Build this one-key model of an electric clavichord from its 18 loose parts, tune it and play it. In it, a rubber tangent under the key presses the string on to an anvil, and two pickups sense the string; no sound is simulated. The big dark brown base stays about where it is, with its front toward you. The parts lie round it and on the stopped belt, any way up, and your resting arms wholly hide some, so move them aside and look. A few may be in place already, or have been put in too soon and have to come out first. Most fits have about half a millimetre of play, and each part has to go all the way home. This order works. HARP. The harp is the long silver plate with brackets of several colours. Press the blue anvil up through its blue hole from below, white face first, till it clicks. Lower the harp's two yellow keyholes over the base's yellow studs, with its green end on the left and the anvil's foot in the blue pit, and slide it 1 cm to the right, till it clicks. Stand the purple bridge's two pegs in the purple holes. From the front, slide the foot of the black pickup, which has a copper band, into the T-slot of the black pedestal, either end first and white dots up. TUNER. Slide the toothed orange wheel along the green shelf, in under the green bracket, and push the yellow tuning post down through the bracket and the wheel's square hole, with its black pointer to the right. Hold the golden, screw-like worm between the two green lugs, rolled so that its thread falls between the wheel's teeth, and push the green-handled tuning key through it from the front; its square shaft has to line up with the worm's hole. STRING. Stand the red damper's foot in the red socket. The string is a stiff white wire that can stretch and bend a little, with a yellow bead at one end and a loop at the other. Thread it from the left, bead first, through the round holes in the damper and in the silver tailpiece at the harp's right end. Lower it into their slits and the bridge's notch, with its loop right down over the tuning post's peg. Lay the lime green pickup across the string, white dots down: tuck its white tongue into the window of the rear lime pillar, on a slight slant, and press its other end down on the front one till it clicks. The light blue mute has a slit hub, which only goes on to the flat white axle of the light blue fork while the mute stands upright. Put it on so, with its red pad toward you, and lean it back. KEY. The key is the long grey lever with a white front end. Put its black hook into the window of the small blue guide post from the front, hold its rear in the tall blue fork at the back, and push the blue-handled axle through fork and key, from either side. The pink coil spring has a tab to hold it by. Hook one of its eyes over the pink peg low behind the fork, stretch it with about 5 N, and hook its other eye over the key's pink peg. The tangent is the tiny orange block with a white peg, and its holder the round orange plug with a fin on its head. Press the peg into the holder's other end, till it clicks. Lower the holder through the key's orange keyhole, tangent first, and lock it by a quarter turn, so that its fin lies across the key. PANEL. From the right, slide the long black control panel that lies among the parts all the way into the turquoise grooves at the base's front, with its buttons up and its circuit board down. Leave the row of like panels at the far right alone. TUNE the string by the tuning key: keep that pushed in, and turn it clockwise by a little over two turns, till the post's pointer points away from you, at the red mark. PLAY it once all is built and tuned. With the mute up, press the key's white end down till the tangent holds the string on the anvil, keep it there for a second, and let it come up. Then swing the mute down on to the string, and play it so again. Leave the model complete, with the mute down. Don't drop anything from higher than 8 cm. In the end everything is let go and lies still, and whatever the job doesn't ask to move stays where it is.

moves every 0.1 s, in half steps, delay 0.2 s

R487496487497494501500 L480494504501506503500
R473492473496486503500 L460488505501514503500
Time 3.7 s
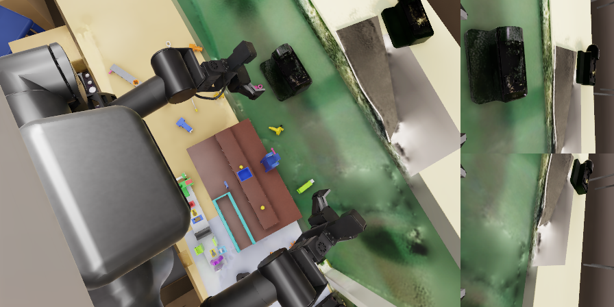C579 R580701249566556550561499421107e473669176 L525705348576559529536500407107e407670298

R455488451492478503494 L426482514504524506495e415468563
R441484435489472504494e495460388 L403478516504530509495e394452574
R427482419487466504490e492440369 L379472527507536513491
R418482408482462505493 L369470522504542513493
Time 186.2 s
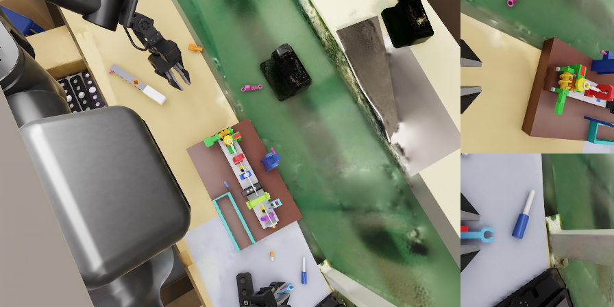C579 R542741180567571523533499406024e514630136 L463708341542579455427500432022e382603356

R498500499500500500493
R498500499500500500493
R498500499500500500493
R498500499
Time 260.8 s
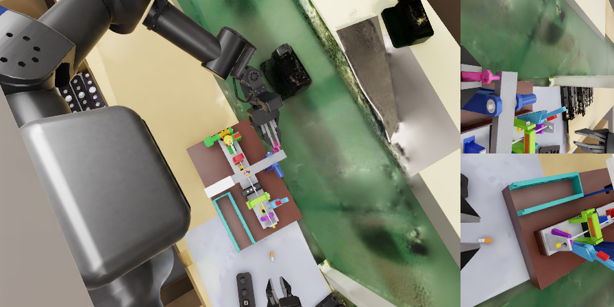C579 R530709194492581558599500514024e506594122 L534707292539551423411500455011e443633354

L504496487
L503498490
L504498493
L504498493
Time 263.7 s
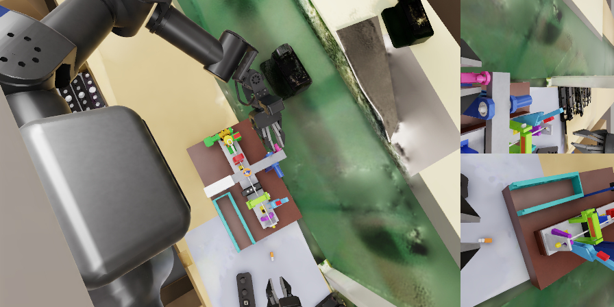C579 R530709194492581558599500514024e506594122 L536707290539550423411500455023e444633353

L492454525501500498505
L492452525501500498505
L496470516
L501486507
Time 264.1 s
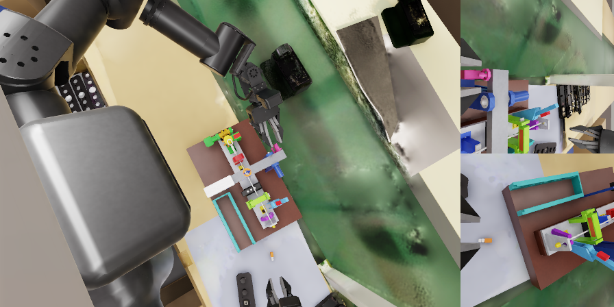C579 R530709194492581558599500514024e506594122 L533702293538550423410500456025e441630356

L502496501
hold
L502496501
L502496501
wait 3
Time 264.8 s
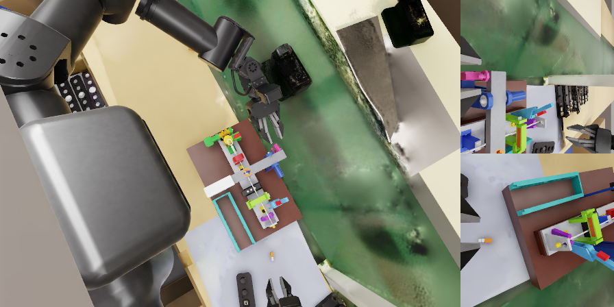C579 R530709194492581558599500514024e506594122 L533699294539550423410500455027e440628357

hold
L491504513509504496500
L480510526517508493500
L466516546531514487500
L457520559540520482500
L447520574548524479500
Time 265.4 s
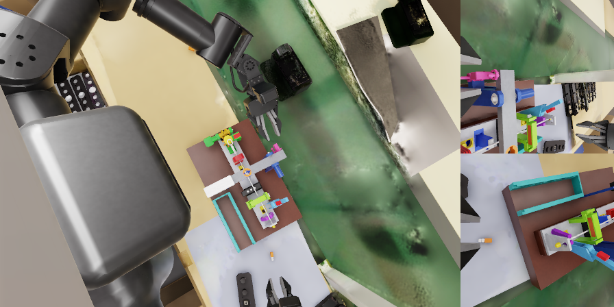C579 R530709194492581558599500514024e506594122 L530700298537556426409508460027e438626359

L441524582554526478500
L438524585552530477500
L437524587550532476500
L432528591547534477500
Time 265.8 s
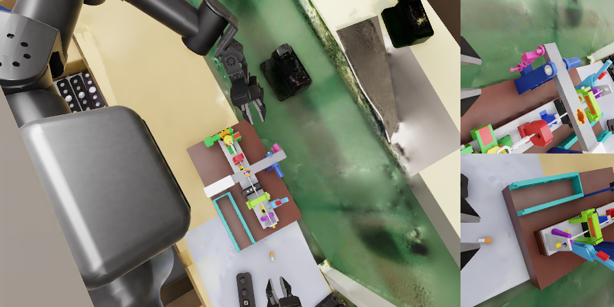C579 R530709194492581558599500514024e506594122 L519706313535574443407534486027e429619363

L427528593546538478500
L424530599543542477505
L425530601540544478505
L422534607539544479512
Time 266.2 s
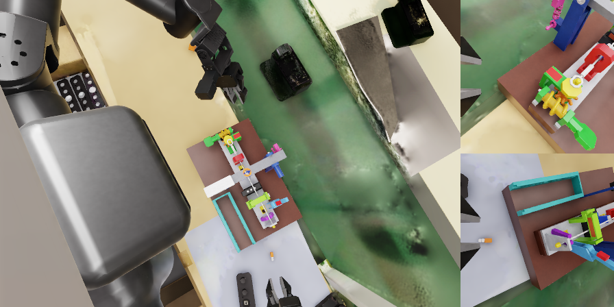C579 R530709194492581558599500514024e506594122 L506711331537584461417549526028e419614365

L425532601536546478509
L424532599534544477514
L425530597535542475510
L423530596534540472514
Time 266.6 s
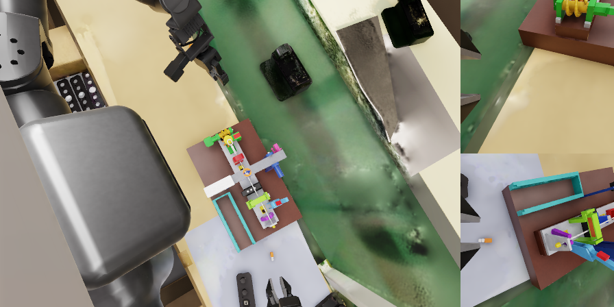C579 R530709194492581558599500514024e506594122 L491717352542586472443549566041e411610365

L421534592535538470509
L421536588538534470507
L421536579538532470500
L423534569533528474500
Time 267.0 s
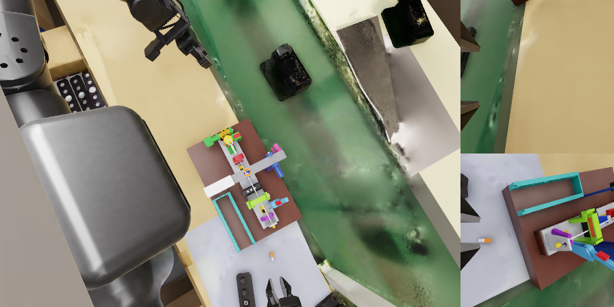C579 R530709194492581558599500514024e506594122 L479722372555581481478537590055e402609364

L429534563531524478500
L441532551528522480500
L445534539524520483500
L456530530518516487500
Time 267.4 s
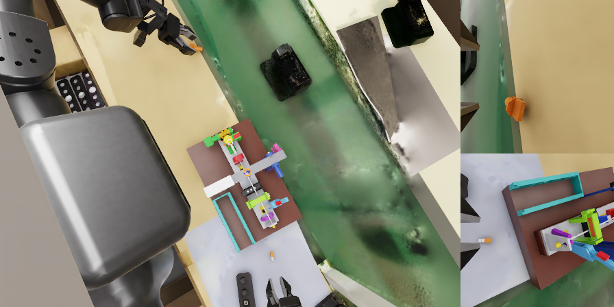C579 R530709194492581558599500514024e506594122 L468726388570570488503514599057e400614362

L461528521513512493500
L473520509508508497500
L482516505505506498500
L493508501
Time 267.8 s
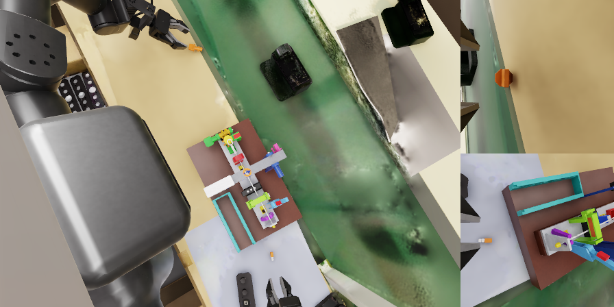C579 R530709194492581558599500514024e506594122 L461729395576564489513501599057e404624360

L495508497
L497504496
L500504496
L500502496
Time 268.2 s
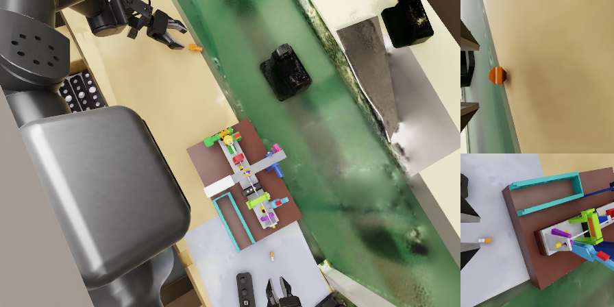C579 R530709194492581558599500514024e506594122 L459730395576564489515499599057e404627358

hold
hold
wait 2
L505516498500496500486
L511528496500494500486
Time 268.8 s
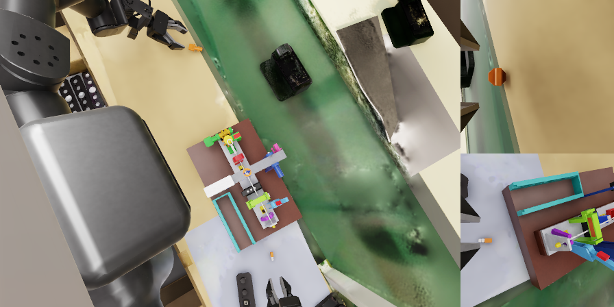C579 R530709194492581558599500514024e506594122 L459730395576564489515499599057e405627358

L513532493500494500490
L508520497
L505514498500500500493
L507514499500500500494
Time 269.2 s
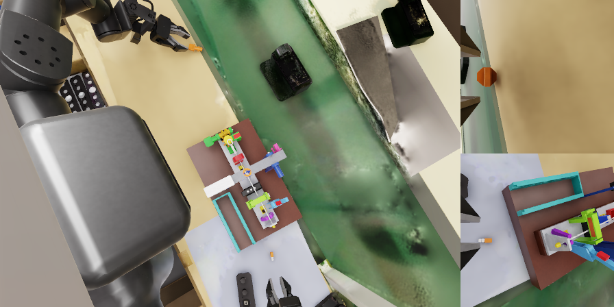C579 R530709194492581558599500514024e506594122 L461735394577564492511499599044e406631357

L508516497
L506514496
L505514498
L503512499
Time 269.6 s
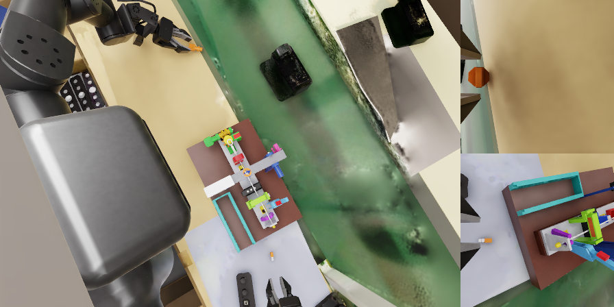C579 R530709194492581558599500514024e506594122 L463737394577564492511499599038e408634355

L503508499
L503506499
L503504499500500500473
L501502498500500500473
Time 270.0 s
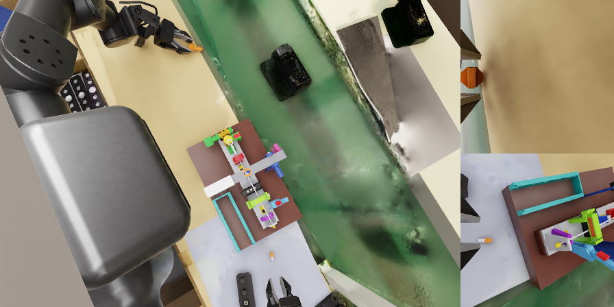C579 R530709194492581558599500514024e506594122 L463739394577564492511499599038e409637354

L500500500500500500483
L499500502500500500489
L499500502500500500489
L500500500500500500489
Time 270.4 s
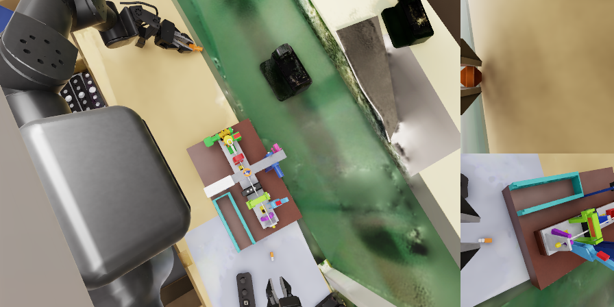C579 R530709194492581558599500514024e506594122 L464740394577564492511499599023e409637354

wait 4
R502518510501496498500
R504534520502492496500
R501544525503476486500
R501548525503462477500
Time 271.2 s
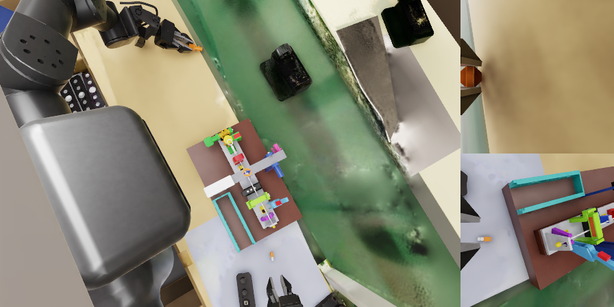C579 R531711196492581558599498516024e508596123 L463740394577564492511499599023e409637354

R501540521504452470510
R502530514504446466510
R504524511504446464512
R504520513506444465507
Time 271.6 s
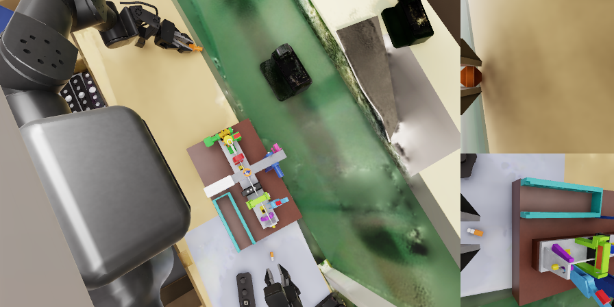C579 R531719200490581557587480545029e514603127 L464740394577564492511499599023e409637354

R505516512506444465509
R508514511505444462506
R508512511505444462508
R507508513507444463505
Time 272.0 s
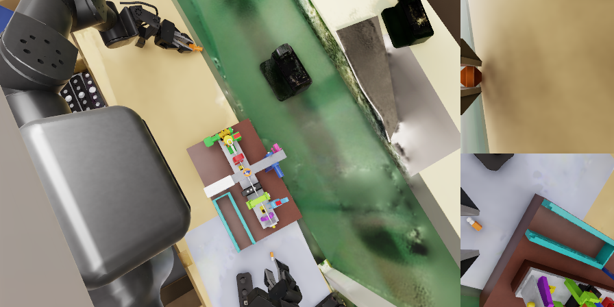C579 R531724202488583555553459574041e518607130 L464740394577564492511499599023e409637354

R506508510507446463506
R505508507505444462500
R502506510504444464500
R502502514506444465500
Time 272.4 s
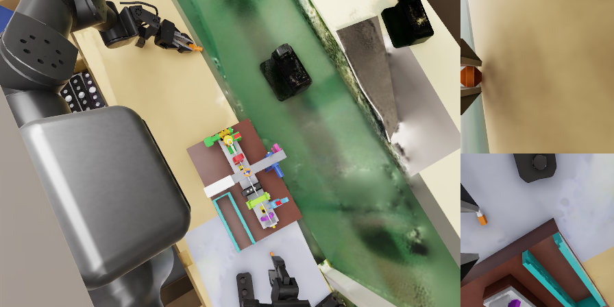C579 R532726203488584553506447585048e520609132 L464740394577564492511499599023e409637354

R503502513506444465500
R501502512506444465500
R501504512507442463500
R499504511507444463500
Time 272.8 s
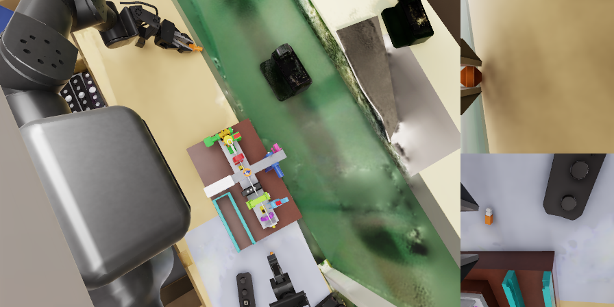C579 R532728204489586550457450575049e521610133 L464740394577564492511499599023e409637354

R497504510506444465500
R497504510506444465500
R497504510506444465500
R496506509506444465500
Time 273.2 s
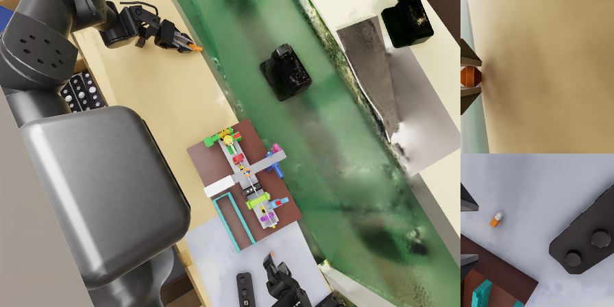C579 R533730205491587549418465546049e522610133 L464740394577564492511499599023e409637354

R496504507506448470500
R495504506504454473500e491508496
R496504504503464477500e491508496
R491504504504470484500
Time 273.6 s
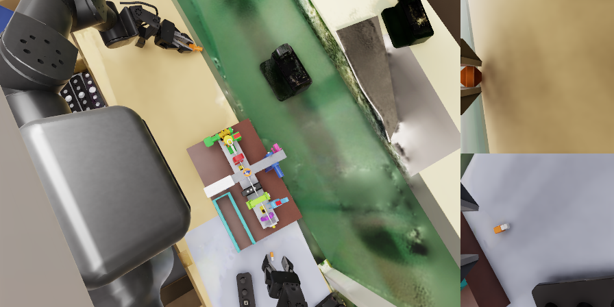C579 R533731206493587549401488508049e521611133 L464740394577564492511499599023e409637354

R493504501503480490500
R497502501502488492500
R498502499500494496500
hold
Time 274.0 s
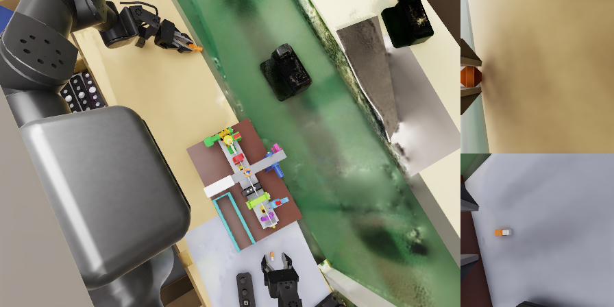C579 R533731207494586550401499489049e520612133 L464740394577564492511499599023e409637354

hold
hold
R497516505
R498530508500502500500
R496534507
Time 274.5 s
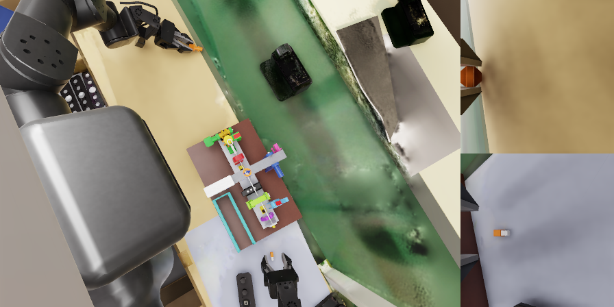C579 R533732207494587550401501487049e521613133 L464740394577564492511499599023e409637354

R498522504
R499516502499500502491
R499516502500500500491
R498518504500500500493
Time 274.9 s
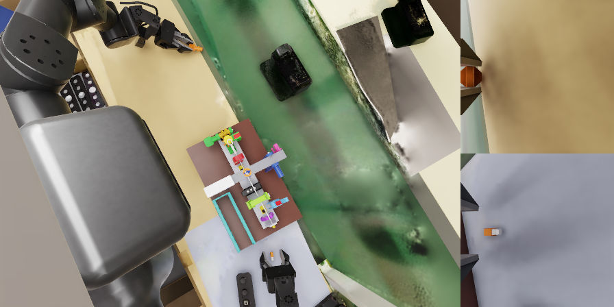C579 R532737209494587550401501488048e522616136 L464740394577564492511499599023e409637354

R497518501
R499516502
R500514500
R500510500
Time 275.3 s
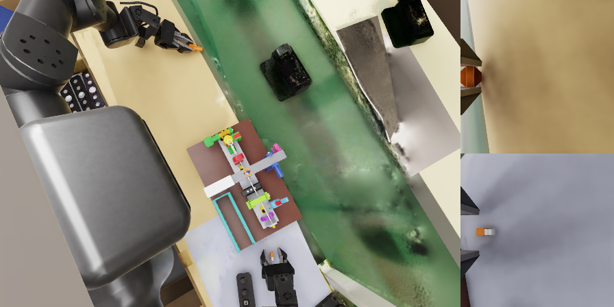C579 R532740209494587550401500488041e523619137 L464740394577564492511499599023e409637354

R500508500
R500504500500502500460
R501502498500502500460
R501500498500500500471
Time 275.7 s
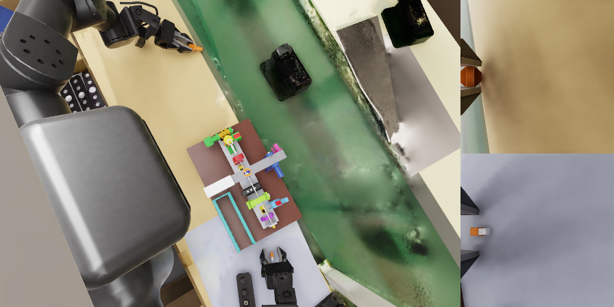C579 R532742210494587550401501488035e523620138 L464740394577564492511499599023e409637354

R501500498500500500491
R501502498500500500492
R501502498500500500492
R499500497499500502492
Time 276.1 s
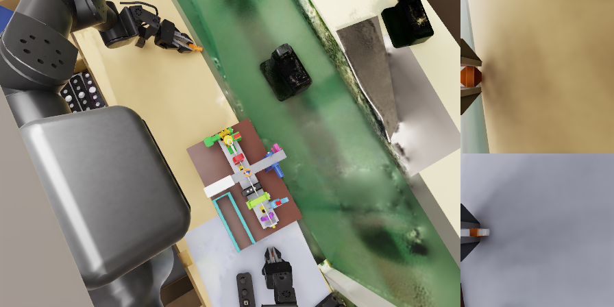C579 R532742210495586550401501488009e523620138 L464740394577564492511499599023e409637354

hold
hold
hold
hold
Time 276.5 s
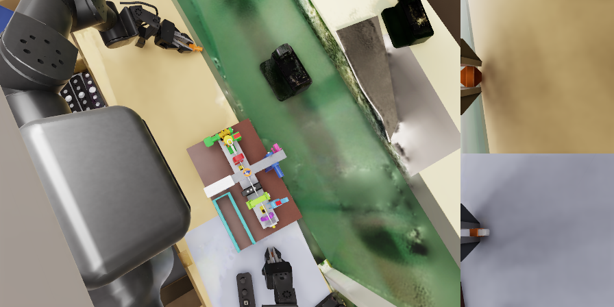C579 R532742210494586550401500488009e523620138 L464740394577564492511499599023e409637354

L500488500
L500474500
L501454498496496503490
L503442490494494508490
R500480500 L511434470487488513490
R500460500 L517430453479482519490
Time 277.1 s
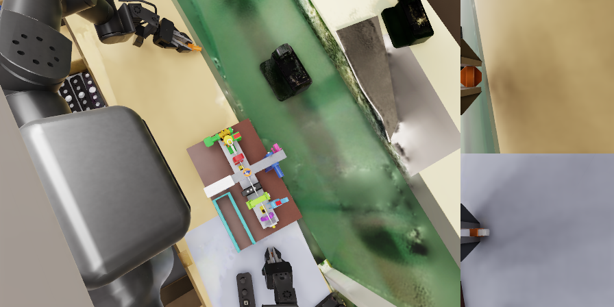C579 R532742210494586550401500488009e523619138 L463735392575566491511501599023e406628358

R501424512499514506492 L528428436476478522490
R499402520496526513492 L534426432476476522490
R501380530496538518492 L545426410473472522490
R502370532492546521492 L549432397472468524490
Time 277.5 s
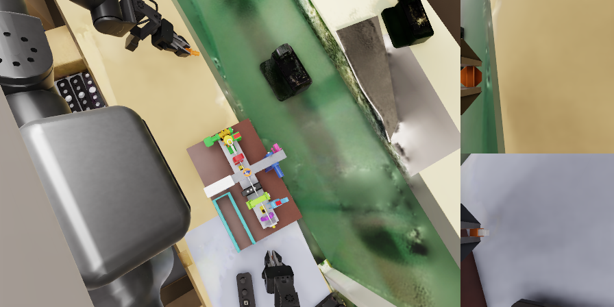C579 R531733208493588547400494496009e522614135 L463725380562577489495517598023e394608361

R504378533492544521492 L555438385471468523490
R505388534493540519492 L554444382472468524490
R505420536493544519492 L553448379474466521490
R503446539493548519492 L553450375475466519490
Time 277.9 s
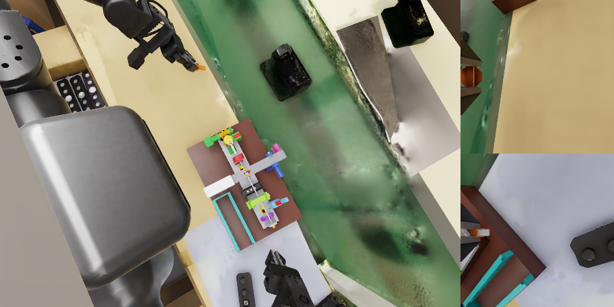C579 R529710212492590542407478530009e520604131 L471714359548586487465533588023e389602360

R496476538493552523492 L550454373475466519490
R496492538492556525492 L550454373476466517490
R496500536493560528492 L548456372474464516490
R489502530493560528492 L546456371474464516490
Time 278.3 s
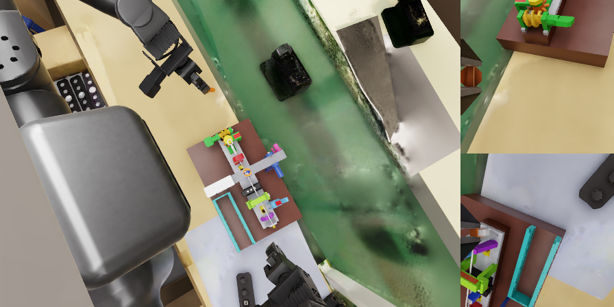C579 R528700220491592539430466563009e521604132 L481704334539591483437539567023e394603362

R489504526495560529492 L545460368474464516490
R487504527496560530492 L546462367472466515490
R486502524497558532492 L545466364468466515490
R484502523501556534492 L548466363465466516490
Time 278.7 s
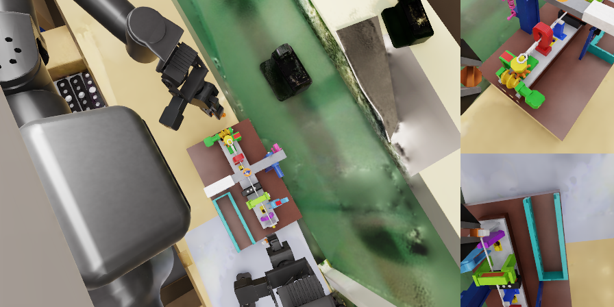C579 R527700226490591540473459587009e522606133 L491695310534591477416540537023e407608364

R487502522500556536492 L551468362465468516490
R485502521501556538492 L554468364466468514490e611582466
R488500521505554540492 L554468364463468515490e600596447
R488500519505550543492 L552468360461466516490
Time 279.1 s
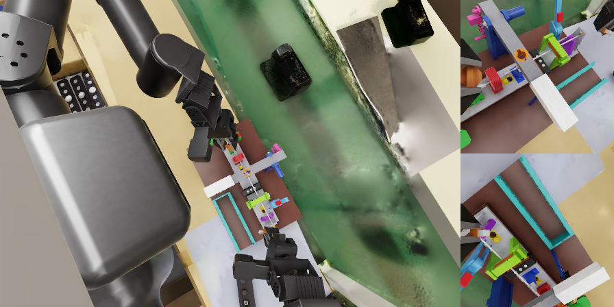C579 R524700231484588546523458588009e522608133 L501689285530589465406533503023e428619363

R492502516507548544492 L551470376464468513490
R496502516509548545492 L543472383466472514490
R496504512507544544492 L534480405473476513490
R495504511507538539492 L528482422478480509490
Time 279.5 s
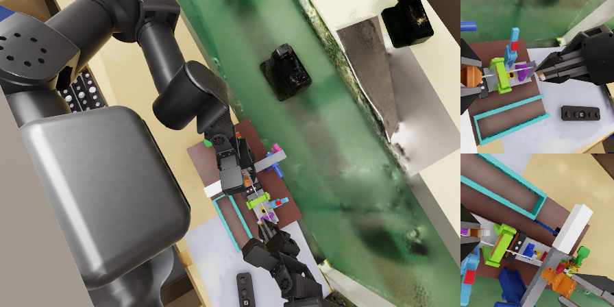C579 R522699236476578558565468569009e522609133 L511684260531582451406520474023e445638350

R493504510506530532492e492516498 L517488448483486507490
R495504506505524525492e492516498 L511492465488492505490
R494504504503516517492 L505498485496496503490e510504489
R495506502501510512492 L502500492e508494502
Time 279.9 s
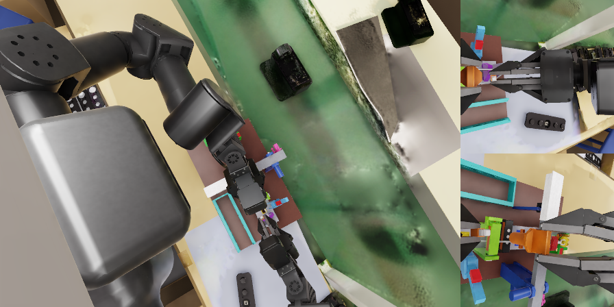C579 R522699238474567569587485547009e521610133 L516680247533577445409510460023e450650336

R498502504500504504492 L504500502
hold
hold
hold
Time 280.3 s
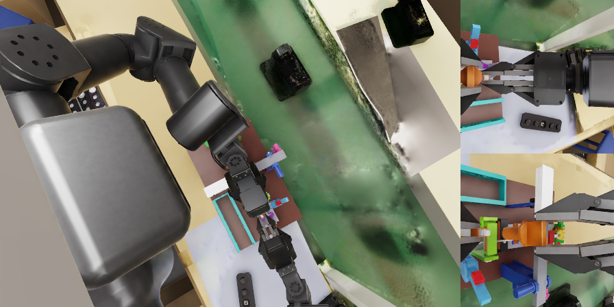C579 R521700239474565572591491541009e520611133 L517680246533576444409509459023e452650335

hold
hold
hold
hold
hold
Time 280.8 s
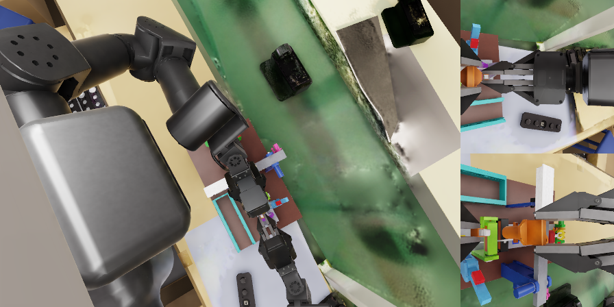C579 R521700239474565571591491541009e520611133 L516680246533576444409509459023e452650335

R497500505
R495502511497500501492
R495500515
R496498516498500499492
R497500514
R496498516498502499492
